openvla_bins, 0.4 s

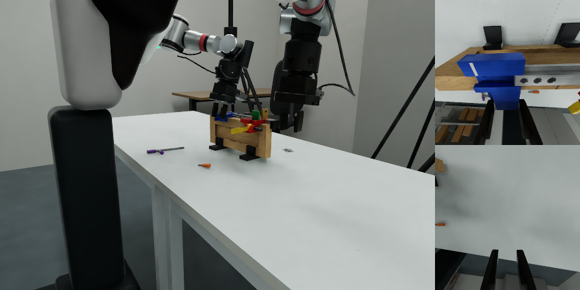R 189 -49 826, 3 96 29, 70 19 -69, 29. L 6 -113 1202, -5 98 20, 63 18 -75, 34. Camera 328, 0 -97 -25

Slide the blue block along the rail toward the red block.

128 128 128 128 128 128 153 128 125 127 128 128 128 239
